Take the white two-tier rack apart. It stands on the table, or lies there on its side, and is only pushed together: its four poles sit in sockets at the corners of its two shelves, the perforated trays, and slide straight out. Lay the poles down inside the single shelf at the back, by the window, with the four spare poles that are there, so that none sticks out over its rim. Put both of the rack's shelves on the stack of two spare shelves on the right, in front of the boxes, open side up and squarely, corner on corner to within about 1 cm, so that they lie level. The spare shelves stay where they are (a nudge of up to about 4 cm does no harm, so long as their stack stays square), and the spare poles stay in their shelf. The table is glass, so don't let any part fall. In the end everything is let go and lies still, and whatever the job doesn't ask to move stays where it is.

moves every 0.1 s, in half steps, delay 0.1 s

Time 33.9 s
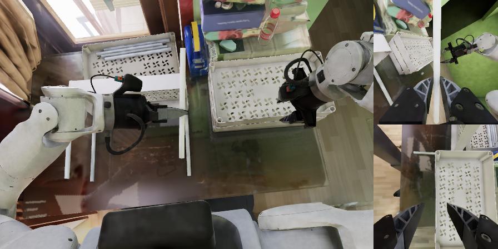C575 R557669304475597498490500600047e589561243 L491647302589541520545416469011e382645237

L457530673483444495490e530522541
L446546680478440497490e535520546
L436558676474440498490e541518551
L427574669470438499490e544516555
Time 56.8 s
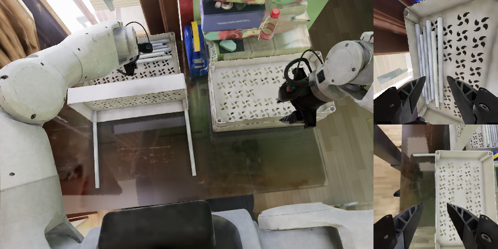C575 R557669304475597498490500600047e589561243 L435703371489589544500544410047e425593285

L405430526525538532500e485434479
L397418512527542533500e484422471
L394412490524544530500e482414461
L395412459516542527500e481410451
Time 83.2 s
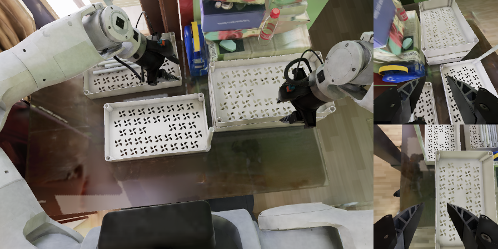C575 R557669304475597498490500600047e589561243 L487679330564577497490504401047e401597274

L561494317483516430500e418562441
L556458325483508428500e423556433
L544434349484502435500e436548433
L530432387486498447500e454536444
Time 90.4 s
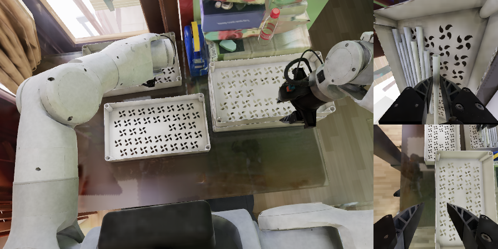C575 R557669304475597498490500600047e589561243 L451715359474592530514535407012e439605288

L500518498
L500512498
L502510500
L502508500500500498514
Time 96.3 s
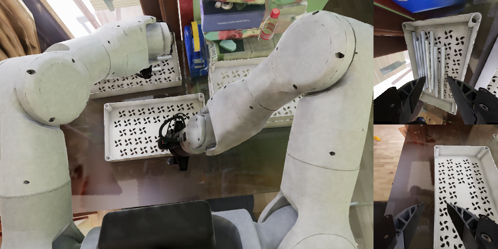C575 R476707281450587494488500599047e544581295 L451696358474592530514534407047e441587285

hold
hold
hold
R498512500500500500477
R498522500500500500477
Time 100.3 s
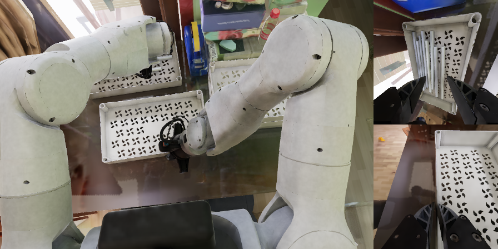C575 R476704280447584487479501598004e545577292 L451696358474592530514534407047e441587285

R520374513506474515496e563398433
R524366502508470513496e568400417
R528372488508466511496e567412409
R531390483511468510496e562432413
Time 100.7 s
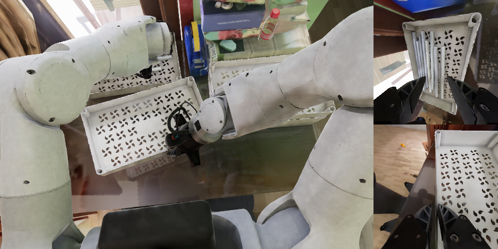C575 R481681277444579476458498591004e554563281 L451696358474592530514534407047e441587285

R529416482509476507496e550452425
R518448489507486505496e532472450
R506480501506494503496e513490480
R502496502
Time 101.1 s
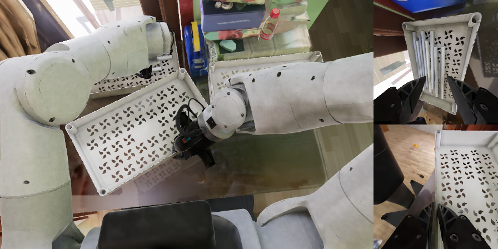C575 R485670274445579473447492585004e562555270 L451696358474592530514534407047e441587285

hold
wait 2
R516502515500502498496e505500497
R555504547501508492496e521498485
R603506577502514488496e539498472
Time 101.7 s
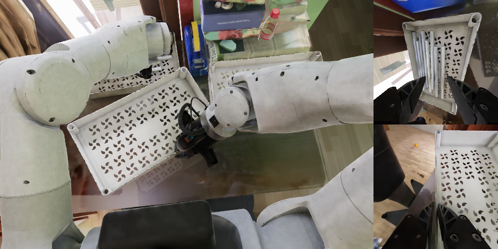C575 R494671279447581474449495586004e566555267 L451696358474592530514534407047e441587285

R640506587502518486496e550500463
R654508575500520484496e551504461
R640506550498516486496e544504466
R593502527497510491496e530504476
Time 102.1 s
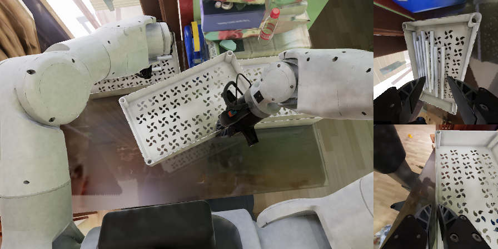C575 R523673291454586478459502591004e572555262 L451696358474592530514534407047e441587285

R537498512500506498496e514502488
R505498505
hold
hold
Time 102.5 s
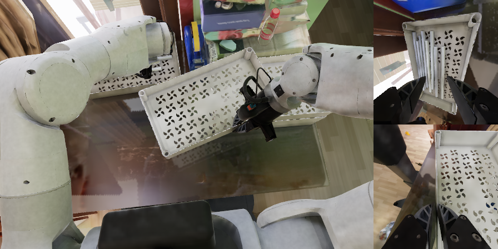C575 R526673292454586479460501592004e577557258 L451696358474592530514534407047e441587285

hold
R522494518502506500496e514504490
R582480555506520499496e546514463
R651472582509534497496e581534436
R681476573508542501496e597554424
R662492539503538505496e588562431
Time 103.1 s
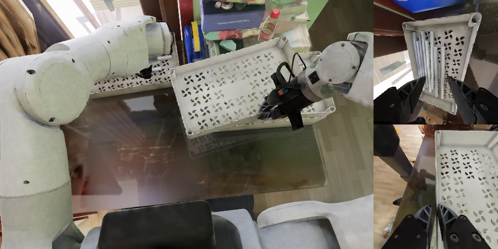C575 R553670303453588490480500598004e586561251 L451696358474592530514534407047e441587285

R603500516499524506496e557550456
R537500508501510504496e525524482
R505498505
hold
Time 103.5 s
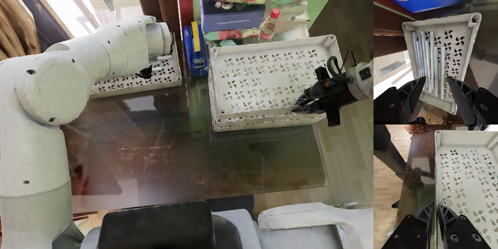C575 R566670305451587495490500599004e595568244 L451696358474592530514534407047e441587285

hold
hold
R500512500
R498524500
R498530498
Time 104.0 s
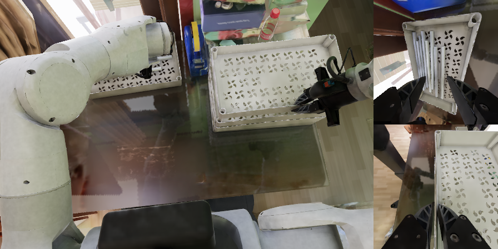C575 R566672305451587496490499599004e596569244 L451696358474592530514534407047e441587285

R497530495
R499530496
R498524498
R498516498500500502496
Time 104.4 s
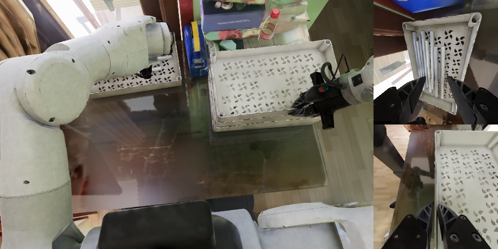C575 R566677305451587495490500599004e597571246 L451696358474592530514534407047e441587285

R500508500500500502520
R502504500500500500520
R502502498500500500514
hold
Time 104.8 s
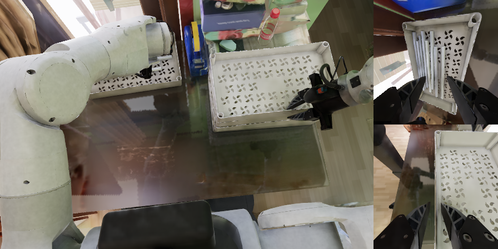C575 R566678305450586496490499599023e598572246 L451696358474592530514534407047e441587285

hold
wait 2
R500490498
R500478500
R502470502
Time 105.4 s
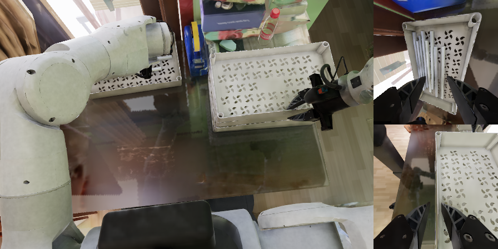C575 R565676305449586495490499599023e597571245 L451696358474592530514534407047e441587285

R502470500
R502468500500500498540
R502468502500500498540
R502468502500500500540
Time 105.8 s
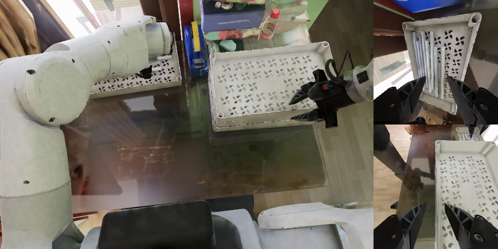C575 R566671305450586495490499599057e596568244 L451696358474592530514534407047e441587285

R502478500500500500523
R502478502502500498510
R502472500
R502468500
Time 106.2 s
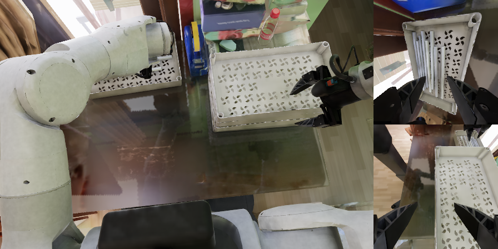C575 R565666305450586496490499599079e594566242 L451696358474592530514534407047e441587285

R502468502
R502468502
R502466502
R502466502
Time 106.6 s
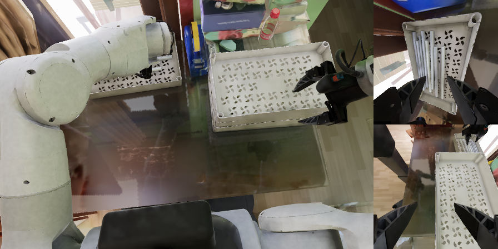C575 R565660304450586495490500599079e593564240 L451696358474592530514534407047e441587285

R503468505
R503482505
R502492502
hold
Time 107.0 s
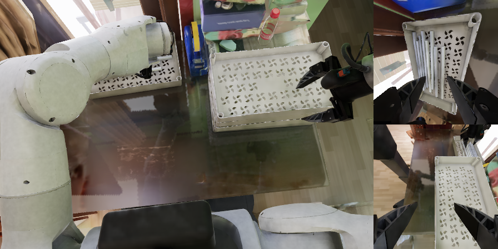C575 R566656305450586496490499599079e592562238 L451696358474592530514534407047e441587285

hold
hold
hold
hold
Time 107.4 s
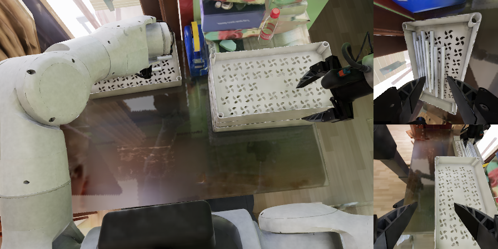C575 R566656305450587496490499599079e592562238 L451696358474592530514534407047e441587285

hold
hold
hold
hold
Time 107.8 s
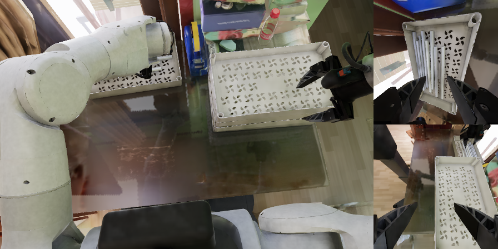C575 R566656305450587496490499599079e592562238 L451696358474592530514534407047e441587285

hold
hold
hold
hold
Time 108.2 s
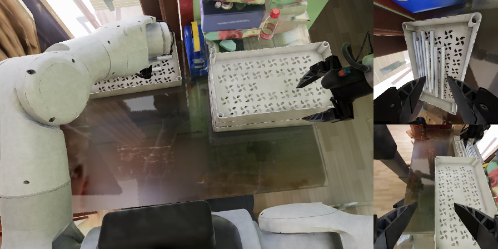C575 R566656305450587496490499599079e592562238 L451696358474592530514534407047e441587285

done
